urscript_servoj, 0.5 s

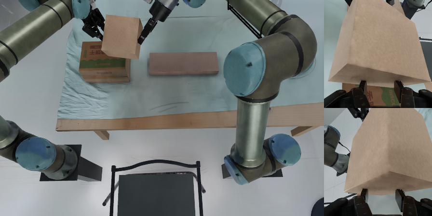R joints 110 -62 74 -87 -45 123, 476 72 248, -42 59 -69, 80 -12 -59, 50. L joints 68 -79 94 -102 -123 -105, 503 232 249, -26 -49 -83, -96 15 22, 50. Camera -157 -16 993, 39 1 -92, -1 -100 -1
servoj([1.9235, -1.0741, 1.2880, -1.5143, -0.7896, 2.1534]) # right
rq_move(111) # right
servoj([1.1840, -1.3701, 1.6386, -1.7843, -2.1519, -1.8373]) # left
rq_move(110) # left

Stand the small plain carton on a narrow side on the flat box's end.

servoj([1.8900, -1.1524, 1.3834, -1.5953, -0.8421, 2.1128]) # right
rq_move(110) # right
servoj([1.1143, -1.4060, 1.7158, -1.9800, -2.1303, -1.9321]) # left
rq_move(108) # left
